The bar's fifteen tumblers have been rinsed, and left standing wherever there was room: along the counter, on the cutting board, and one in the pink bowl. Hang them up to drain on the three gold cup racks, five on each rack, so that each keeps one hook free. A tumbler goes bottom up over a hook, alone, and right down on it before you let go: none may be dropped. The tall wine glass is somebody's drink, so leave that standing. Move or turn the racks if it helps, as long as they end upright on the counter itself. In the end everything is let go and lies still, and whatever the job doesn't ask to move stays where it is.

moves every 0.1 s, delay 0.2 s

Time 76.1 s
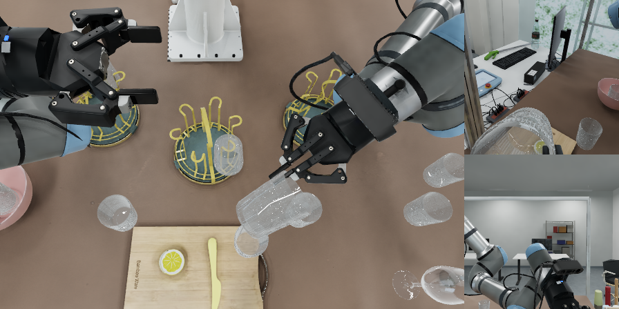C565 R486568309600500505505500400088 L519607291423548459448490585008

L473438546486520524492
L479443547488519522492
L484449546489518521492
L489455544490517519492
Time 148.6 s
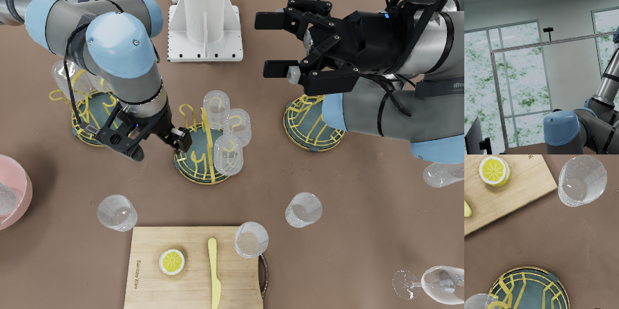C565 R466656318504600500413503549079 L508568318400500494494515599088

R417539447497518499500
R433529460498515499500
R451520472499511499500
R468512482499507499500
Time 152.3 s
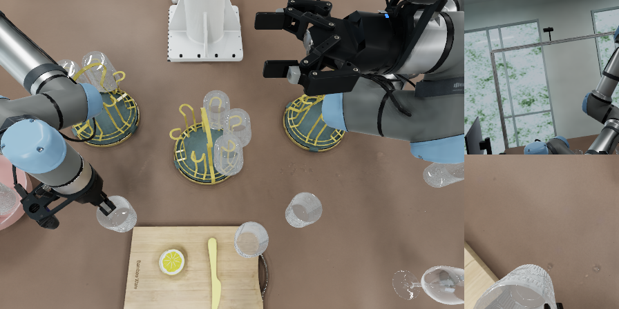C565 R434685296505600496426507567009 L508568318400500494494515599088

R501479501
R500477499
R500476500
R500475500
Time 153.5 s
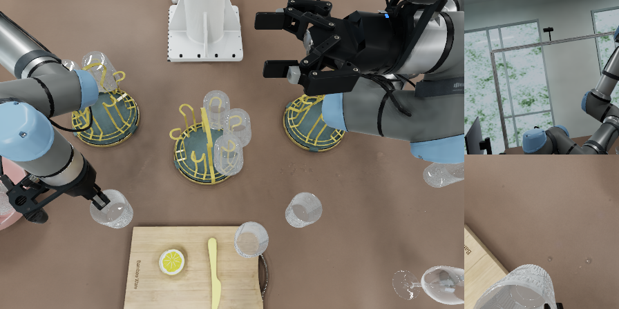C565 R434674297505600496426507567009 L508568318400500494494515599088

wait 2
R501500499
R505498496499498499492
R511495492497495497492
R519490487495492494492
R528485482493488492492
R536479478491485489492
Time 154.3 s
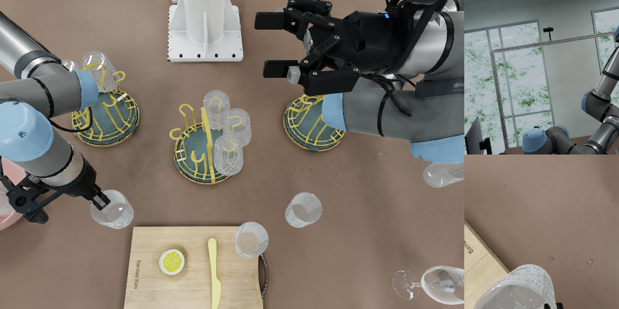C565 R435673296507600494425509565009 L508568318400500494494515599088

R544473475488482487492
R550466472486479485492
R556460471483476483492
R560453471481474482492
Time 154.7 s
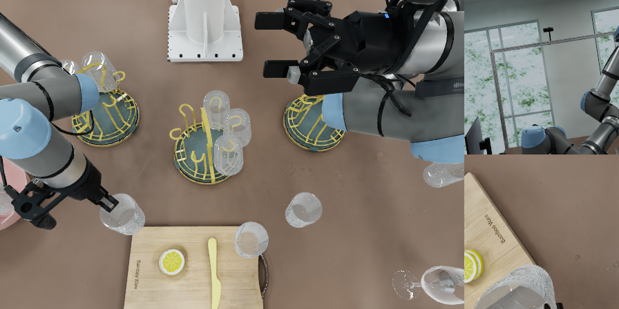C565 R444668291517598488418521554009 L508568318400500494494515599088

R563446472478472480492
R564439475476470480492
R565432478474468479492
R564426483472466479492
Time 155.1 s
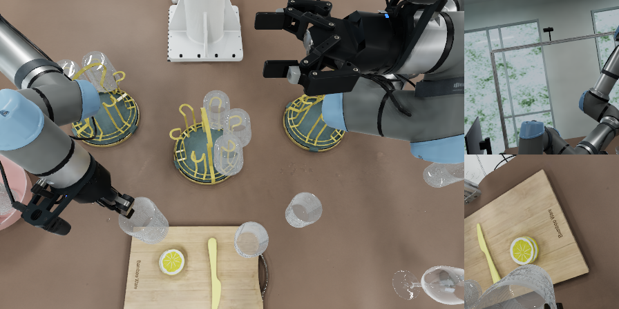C565 R458657284536591479414541530009 L508568318400500494494515599088

R562421489470465478492
R559416495468465478492
R554413501466465478492
R548412508464465479492
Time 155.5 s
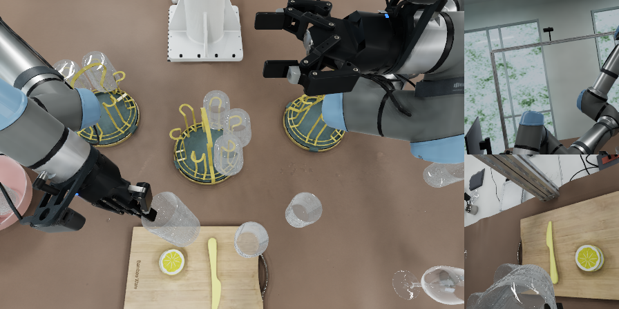C565 R476637280561574472422561489009 L508568318400500494494515599088

R542411514463466479492
R536412520462466479492
R529415525462467480492
R523418530462468480492
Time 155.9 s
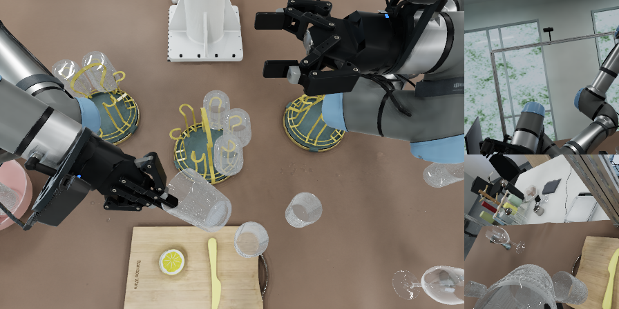C565 R485619282579555473439565454008 L508568318400500494494515599088

R516423534462470481492
R510428537462472481492
R504434538463473481492
R499440539464475482492
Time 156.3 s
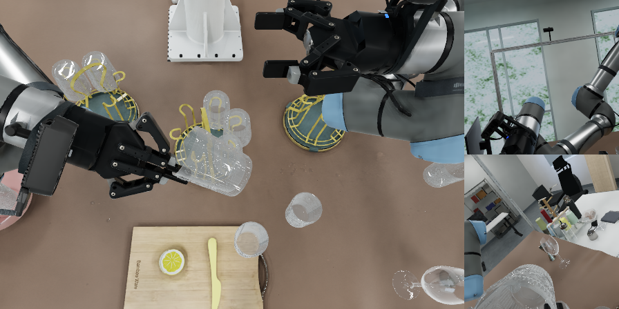C565 R490599289593533482466553422008 L508568318400500494494515599088

R495446538466477483492
R492453537468479484492
R490460534471481485492
R489466531474484487492
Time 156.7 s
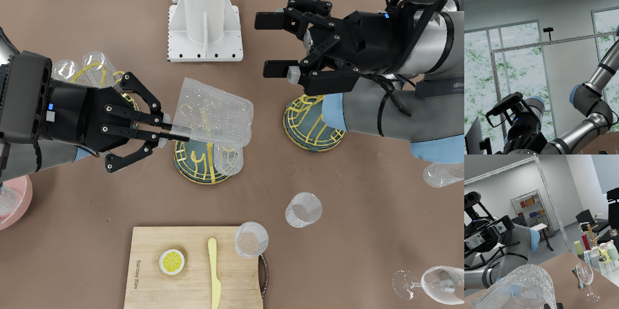C565 R490584299599513497493528404008 L508568318400500494494515599088

R489472528477486488492
R490477523481489490492
R492483519485491492492
R494488513489494494492
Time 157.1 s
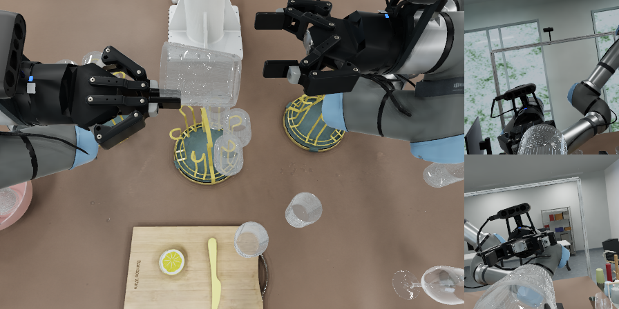C565 R487578306600504506506510401008 L508568318400500494494515599088

R496492508493496497492
R498495505496498498492
R500496502
R501497501
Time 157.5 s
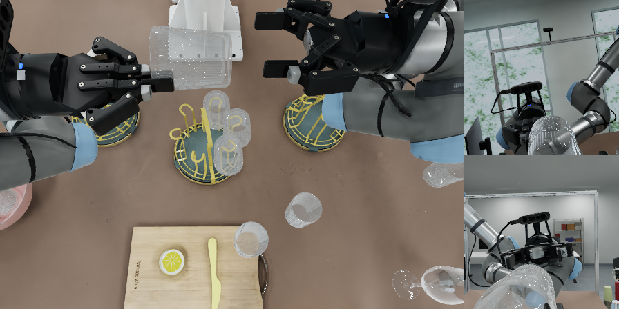C565 R485575309599500511511501401009 L508568318400500494494515599088

R501498500
R501498500
hold
hold
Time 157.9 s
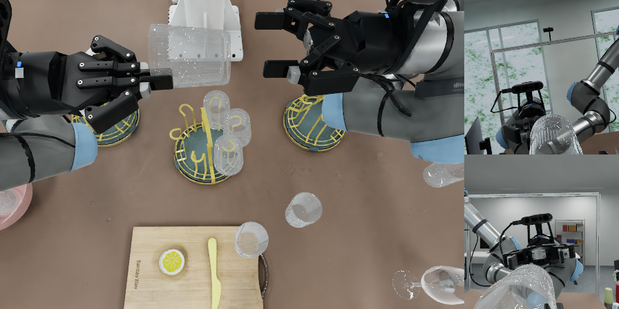C565 R485575309599500511511500401009 L508568318400500494494515599088

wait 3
L495504500
L491508500
L487512500
L483515500
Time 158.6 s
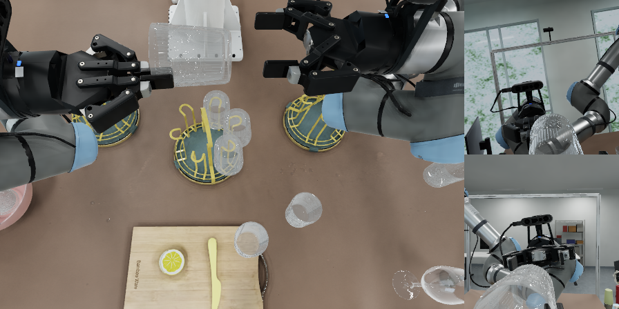C565 R486575309599500511511500401009 L508569318400500494495515599088

L482517499
L482517499
L481513499
L479509499
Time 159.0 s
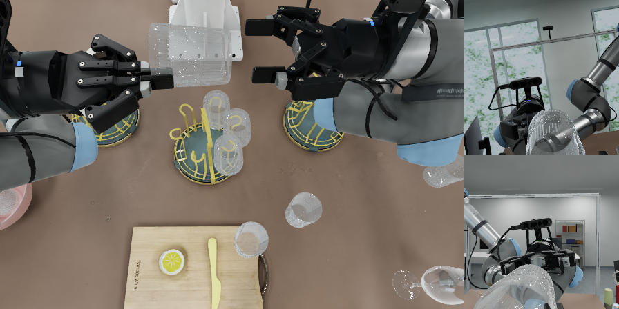C565 R486575309599500511511500401009 L504573318400500494495515599088

L480505499
L481503500
L484502500501500500460
L487501500501500500460
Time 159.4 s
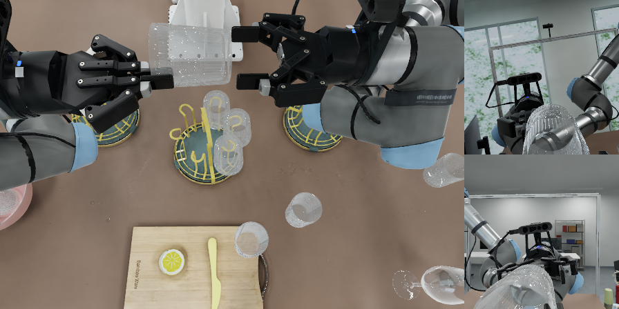C565 R486575309599500511511500401009 L500574318400500494495515599088

L490501500500500500460
L493501500
L494501499500500500460
R501500502 L495500498500500500460
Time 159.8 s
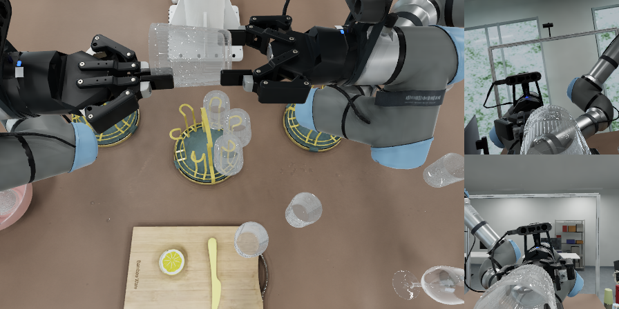C565 R485574308599500511511500401009 L497575318400500495495515599066

R501499502500499500535 L496499498501500500460
R502499503500499500535 L497498499501500500460
R502498503500499500535 L497498499
R503497503500499500535 L498497500
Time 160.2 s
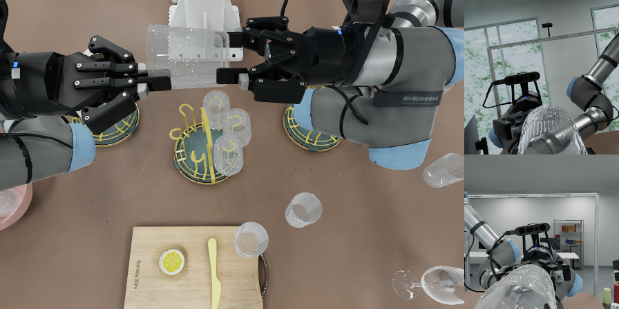C565 R485575308599500511511500401009 L497575318400500495495515599066

R503497502500499500528 L505497500
R502497502500499500513 L511498501
R502498502 L517497501
R502498501 L521498500
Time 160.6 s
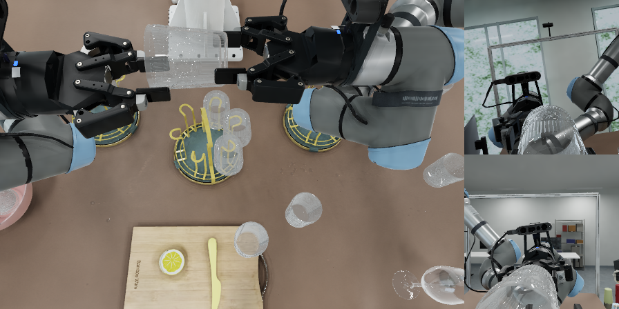C565 R485574309599500511511500401044 L496574318400500495495514599066

R501498500 L521498500
R501498500 L520498500
R501497500500501500507 L517497500500497493490
R500495500500502500507 L515496500500493485490
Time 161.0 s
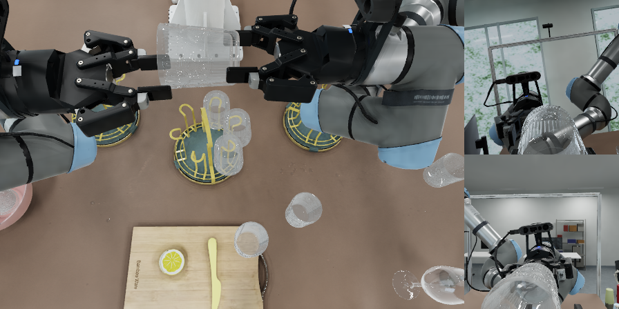C565 R486574309599500512512500401044 L502574318400500495495514599066

R500494500500502500514 L513495499500490478490
R499494500500503500514 L512494499501488474490
R499494499500503500517 L512494499501487471490
R499494499500503500515 L512494500501486470490
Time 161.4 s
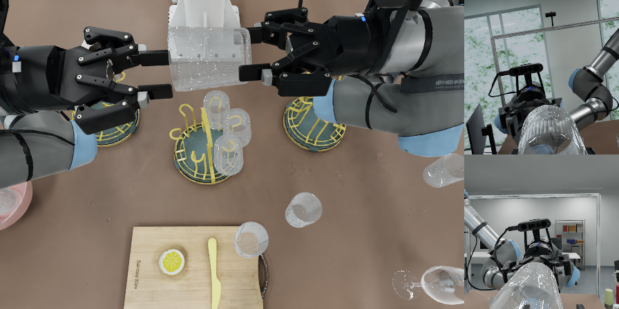C565 R486572309599500511511500401051 L504573318401513489491515599066

R499494499500503500518 L513494500501486470490
R499494499500503500515 L513494501501486470490
R498494499500503500518 L514494501502486469490
R498494499500503500515 L514494501502486469490
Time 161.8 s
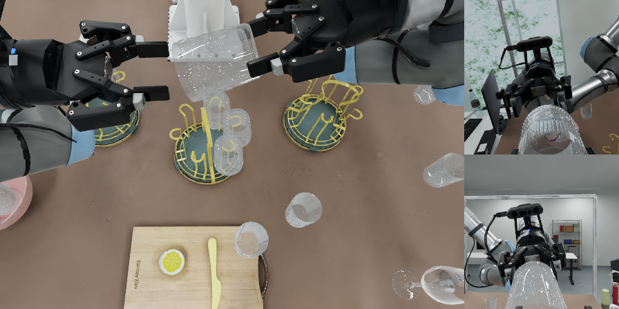C565 R486571309600500509509500400066 L506572318410537478484517597066

R498494499500503500517 L514494501502487469490
R499494499500503500515 L515494501502487469490
R499496500500502500510 L511494501501490477490
R499498500500501500507 L509495501500493484490
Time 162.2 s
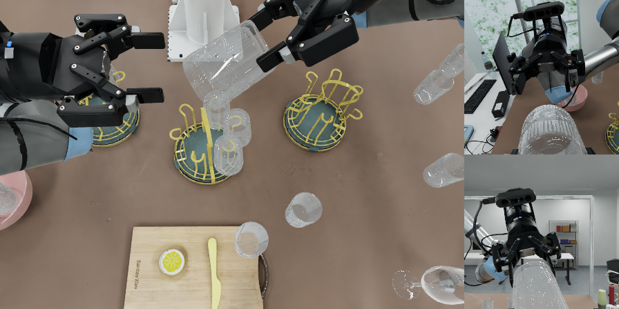C565 R486569309600500506506500400083 L509570317428561469476521595066

L506497501500496491490
L503497501500498496490
L502498501
L501498501
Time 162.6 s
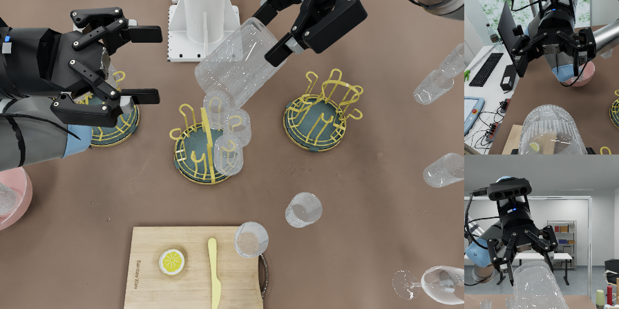C565 R486568309600500506506500400088 L511570318436569466474523594066

hold
hold
hold
hold
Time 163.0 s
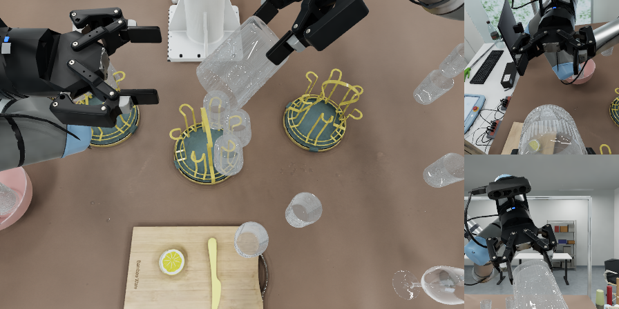C565 R486568309600500506506500400088 L511569318436569466474523594066

hold
hold
hold
hold
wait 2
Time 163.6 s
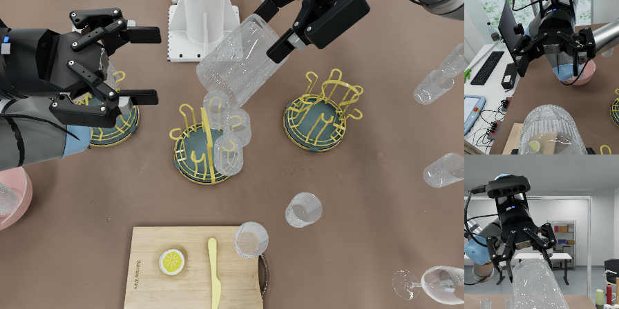C565 R486568309600500506506500400088 L511569318436569466474523594066

L504506500501500498490
L514518503502498496490
L531536507504496491490
L552556515507493486490
L573576526510491481490
L594592539513490476490
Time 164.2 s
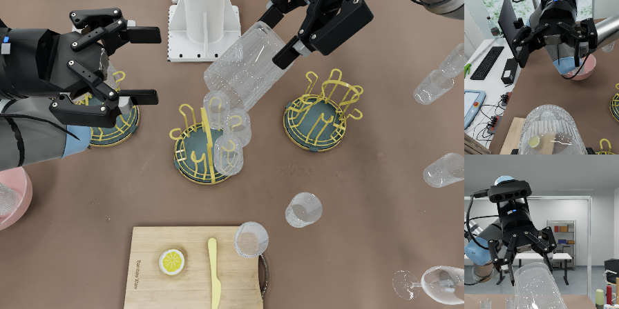C565 R486568309600500506506500400088 L516574318440572466473522594066

L578575535510492480490
L591579547513492477490
L603581560515493474490
L584564551512495479490
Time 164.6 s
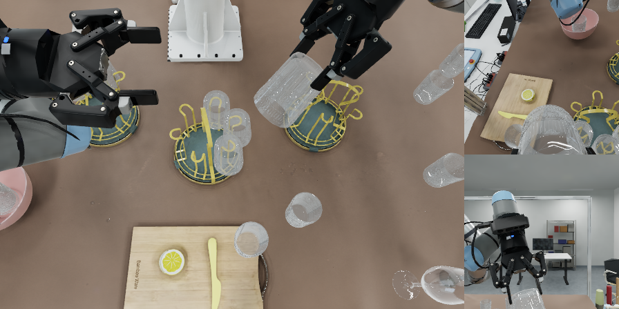C565 R486569309600500506506500400088 L536594326456584469469518593066

L598566565515495476490
L606563577517495474490
L586548565514496479490
L593545575516497477490
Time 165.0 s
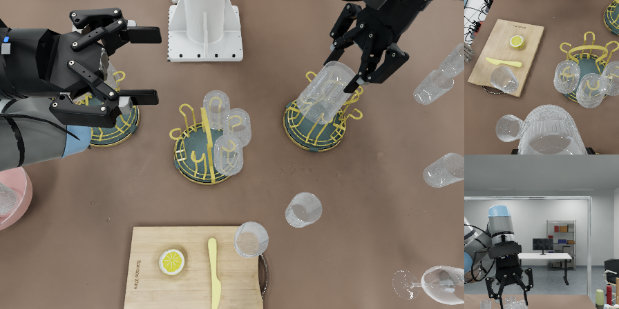C565 R486568309600500506506500400088 L559611340475594478467513594066

L594537580516498477490
L594532584517498477490
L586524579516499480490
L567516563513499484490
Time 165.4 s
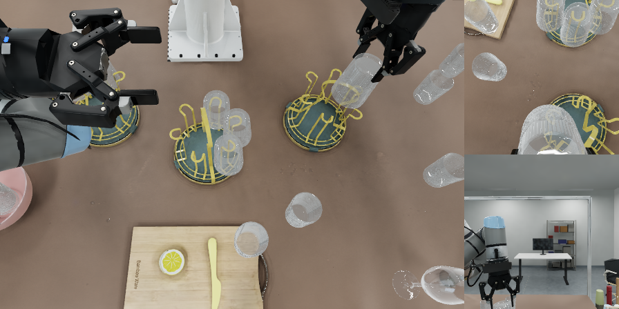C565 R486568309600500506506500400088 L582622358495599491467507594066

L544509543509500490490
L525505526505500494490
L513502515503500497490
L506501508
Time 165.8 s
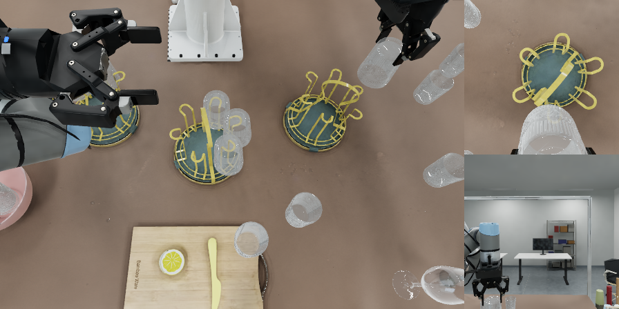C565 R486568309600500506506500400088 L597626372507600501466502594066

L503500504
L501500503
hold
hold
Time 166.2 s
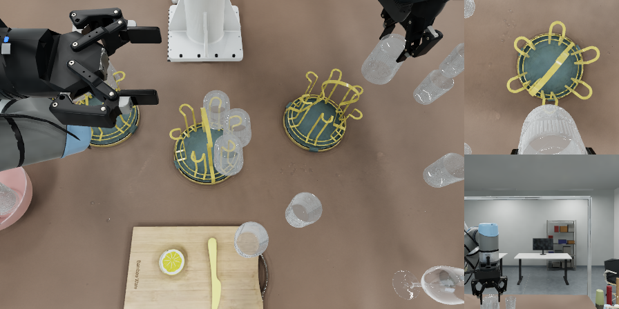C565 R486568309600500506506500400088 L598626374508600502466501594066

hold
hold
hold
hold
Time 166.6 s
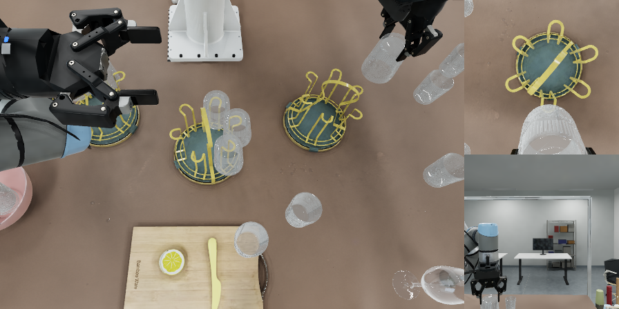C565 R486568309600500506506500400088 L598626374508600502467501594066

L497506499
L495511499
L493517500499501500490
L494517500
L496519500
L497521500
L499523500
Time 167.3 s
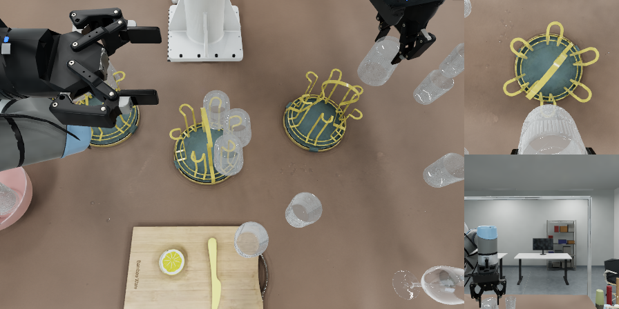C565 R486568309600500506506500400088 L597629374508600502467501594066

L500524500
L500525500
L500525499
L500525499
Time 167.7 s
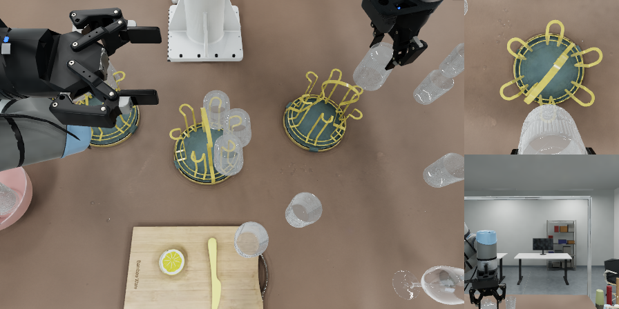C565 R486568309600500506506500400088 L596635375508600501467501595066

L501521499
L501522500
L501522500
L501523500
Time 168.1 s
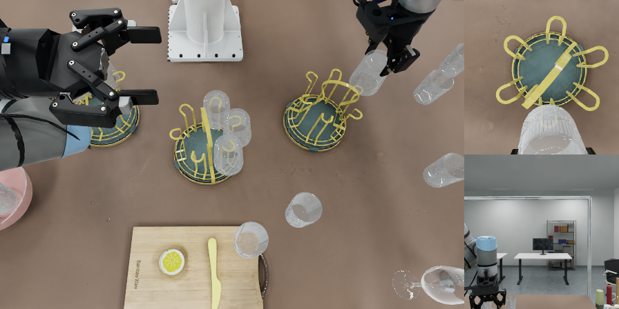C565 R486568309600500506506500400088 L596640374508600501467501595066

L501524500
L501525500
L501526500
L500526500
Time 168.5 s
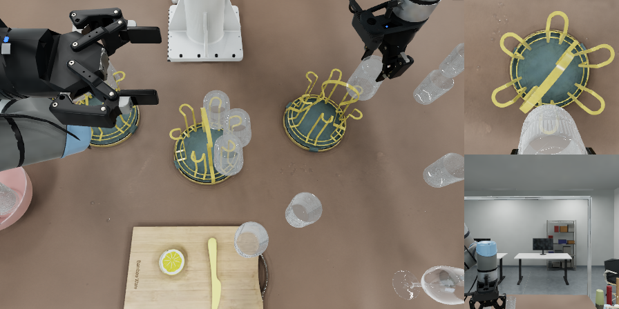C565 R486568309600500506506500400088 L596646374508600501467501595066

L500522499
L500522499
L501522499
L501523500
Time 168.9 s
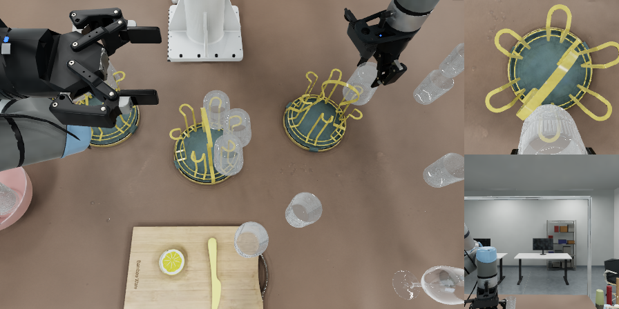C565 R486568309600500506506500400088 L596651374508600501467501595066

L501524500
L501525500
L501525500
L501526500
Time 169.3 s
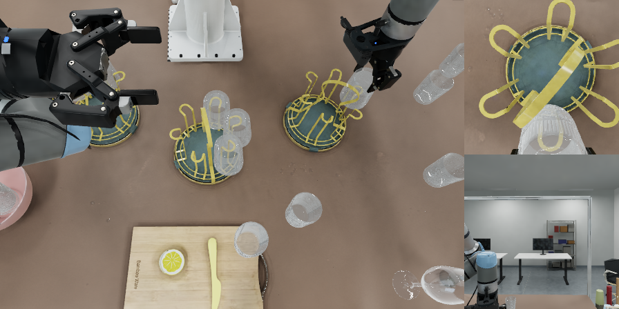C565 R486568309600500506506500400088 L596657374508600501467501595066

L501522500
L501519500
L501516500
L501514500
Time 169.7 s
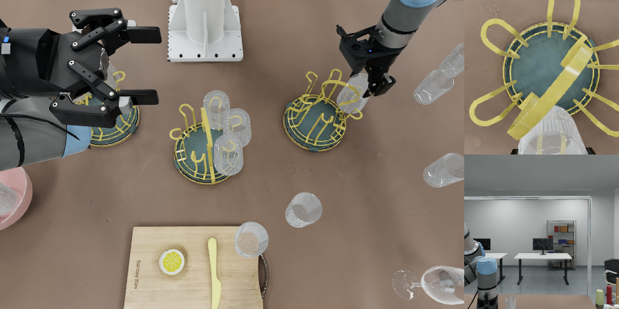C565 R486568309600500506506500400088 L596662374508600501467501595066

L501512500
L501509500
L501507500
L501505500500500500514
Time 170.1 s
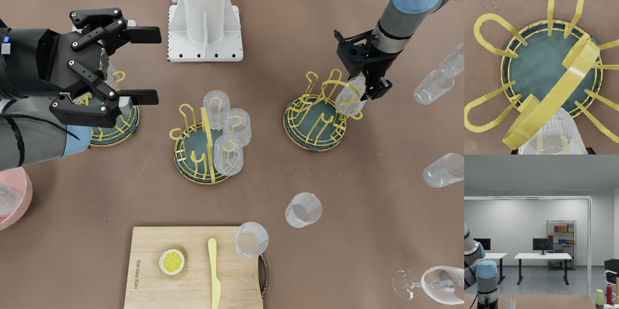C565 R486568309600500506506500400088 L596665374508600501467501595066

L501505499500500500513
L501503499500500500513
L501501499500500500513
L500494500500500500510
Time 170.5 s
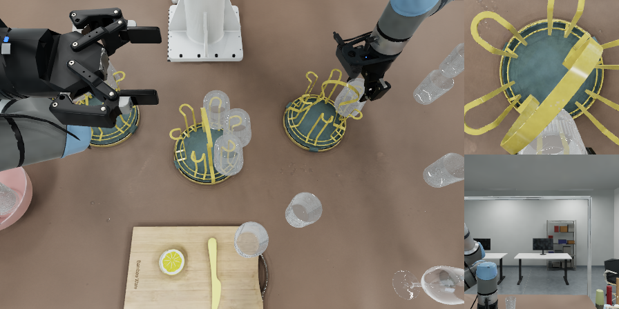C565 R486568309600500506506500400088 L596666374508600501468501595069

L500488500
L500482500
L500478499
L501476499
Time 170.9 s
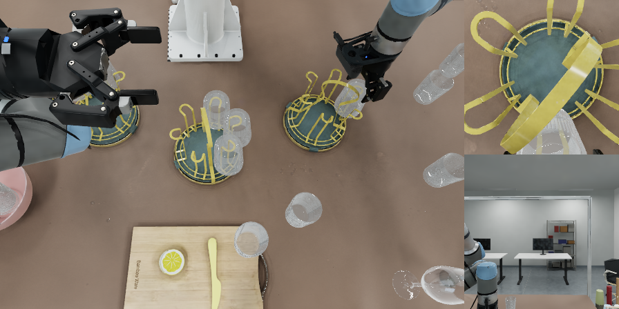C565 R486568309600500506506500400088 L596664375508600501468501595079

L501475499
L501475499
L501475499
L500475499
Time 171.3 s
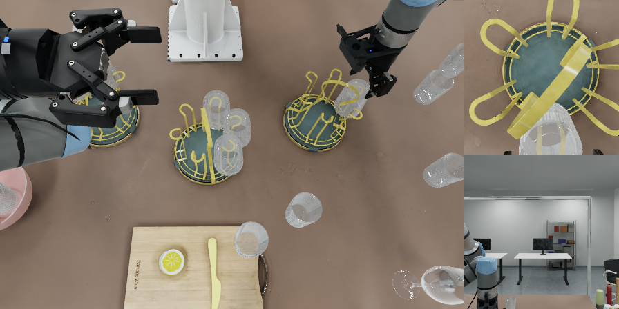C565 R486568309600500506506500400088 L596659375508600501468501595079

L500475499
L500474499
L500474499
L501474500
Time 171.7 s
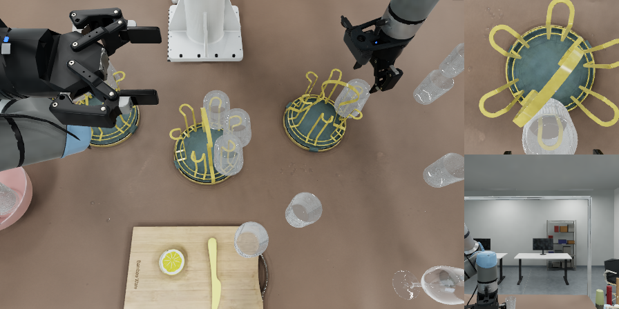C565 R486568309600500506506500400088 L596653374508600501468501595079

L501474500
L501475500
L501475499
L500481499
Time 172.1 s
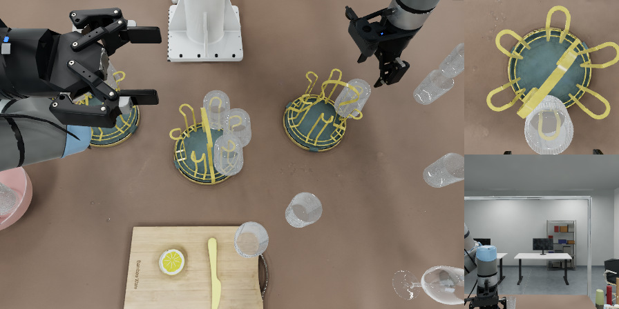C565 R486568309600500506506500400088 L596647375508600501468501595079

L500487499
L500492499
L500495499
L501497499
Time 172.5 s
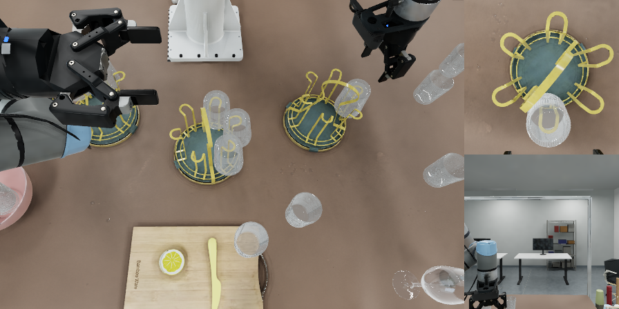C565 R486568309600500506506500400088 L596643374508600501468501595079

hold
hold
hold
hold
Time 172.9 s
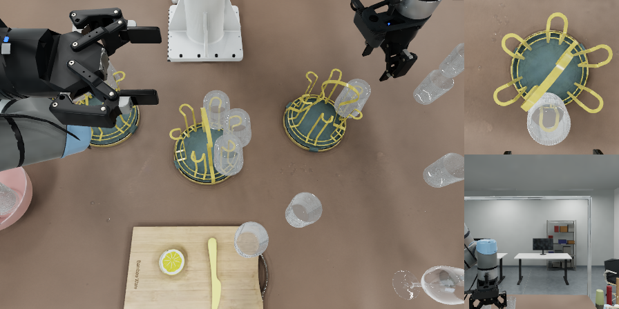C565 R486568309600500506506500400088 L596642374508600501467501595079

hold
L502504497500497500500
L509511486499490499500
L521521469498480499500
L536532450497468499500
L554542433496457499500
L572549420496447499500
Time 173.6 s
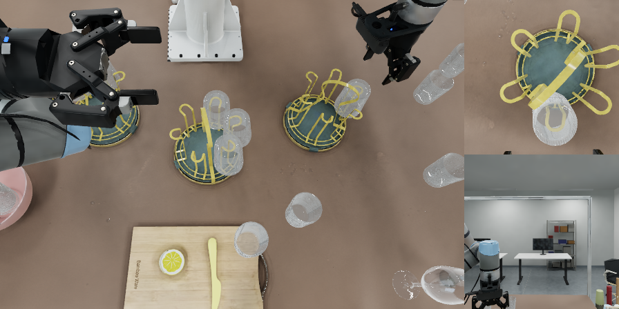C565 R486568309600500506506500400088 L599645370509600501458503591079

L590552414495440499500
L575540433496452500500
L585538434496450500500
L593535438495449501500
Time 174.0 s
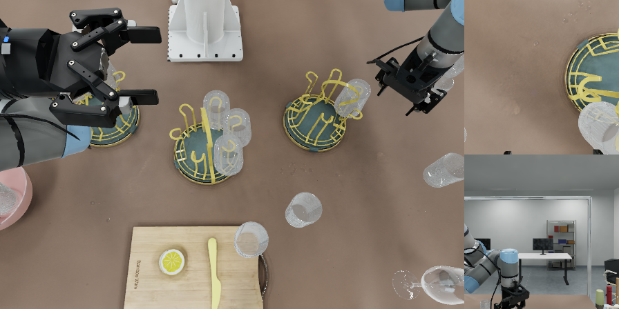C565 R486568309600500506506500400088 L617657351509600501423506564079

L602534440495446501500
L604531446495447501500
L594526457496453502500
L574519470497464501500
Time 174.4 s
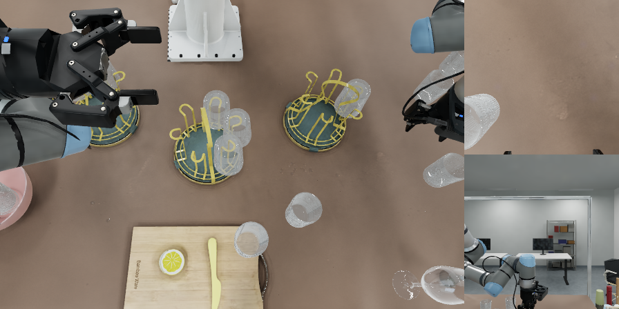C565 R486568309600500506506500400088 L639665336508600501404507526079

L549512481498476501500
L529507490499486501500
L515503495499493500500
L507501497500497500500
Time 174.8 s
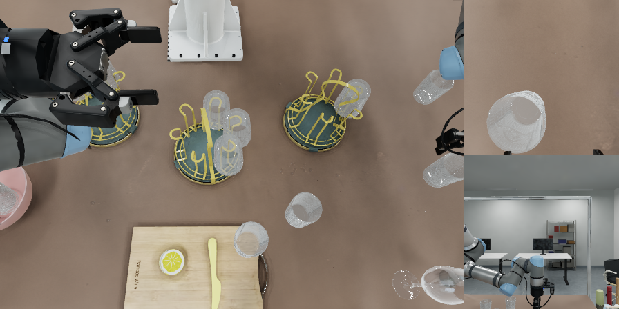C565 R486568309600500506506500400088 L656670330507600501400507498079

L503501499
hold
hold
hold
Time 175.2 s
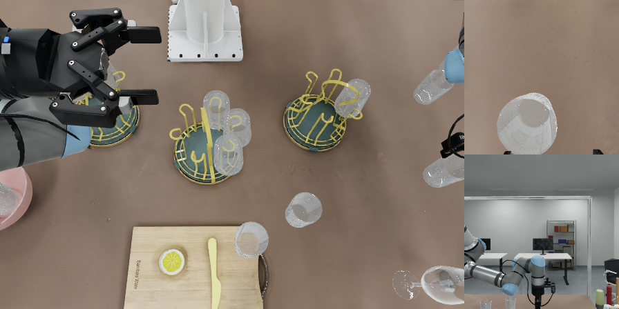C565 R486568309600500506506500400088 L657670329507600501400507495079

hold
hold
L499505497500500500460
L499511495500500500460
L498516492500500500460
